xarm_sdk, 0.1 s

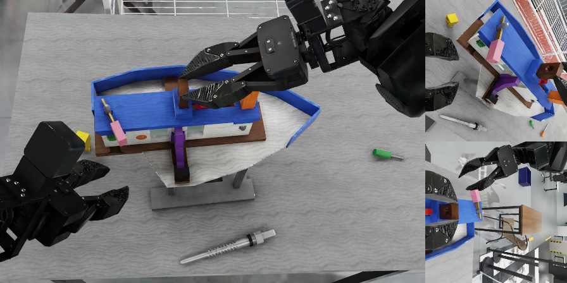R 484 -30 310, -5 88 -48, 100 7 1, 28. L 381 85 202, 46 -48 -74, -72 -69 -1, 36. Camera 153 3 867, 40 -10 -91, -6 -99 8
right.set_servo_cartesian([484.2, -30.4, 310.1, 179.2, -61.5, 94.5])
right.set_gripper_position(234)
left.set_servo_cartesian([381.2, 85.1, 202.0, -179.5, -41.9, -46.6])
left.set_gripper_position(299)

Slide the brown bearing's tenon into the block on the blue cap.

right.set_servo_cartesian([484.2, -29.4, 310.1, 179.3, -61.5, 94.5])
right.set_gripper_position(363)
left.set_servo_cartesian([381.1, 85.1, 201.9, -179.5, -41.9, -46.7])
left.set_gripper_position(303)
